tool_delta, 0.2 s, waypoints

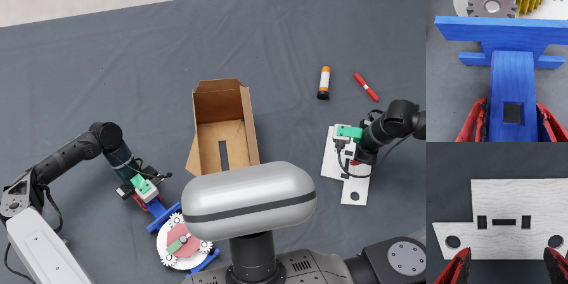R 369 1182 438, -16 99 4, 25 0 97, 59. L -162 1252 325, 43 74 -52, -76 -1 -65, 36. Camera 1287, 0 93 37, 100 0 0

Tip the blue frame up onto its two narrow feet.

R500500500500500500501 L524499444500490501464
